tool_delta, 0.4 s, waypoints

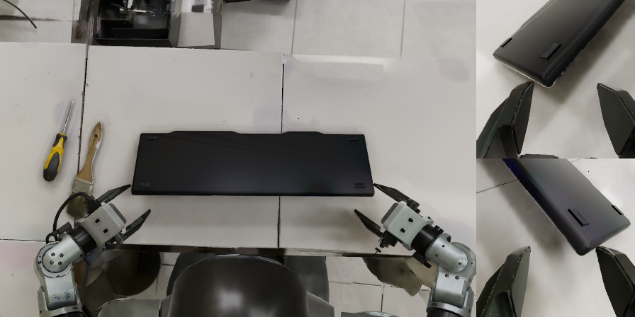R 230 814 -10, -63 55 55, 60 -11 79, 51. L -193 814 -12, 63 56 54, 59 11 -80, 52. Camera 878, -1 100 8, 100 1 0

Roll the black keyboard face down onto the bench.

R476472514513496507498 L477528514486497493498
